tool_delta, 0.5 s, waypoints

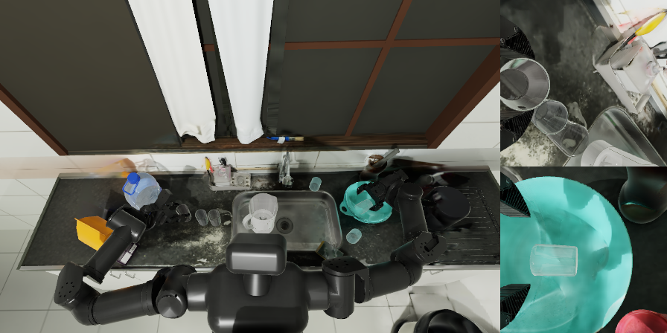R 540 1198 569, -3 99 13, 51 13 -85, 79. L -345 1180 513, 44 79 44, 71 0 -71, 56. Camera 1321, -2 84 54, 100 2 0

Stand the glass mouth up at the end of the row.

R509506509493503502501 L487500516500500500459
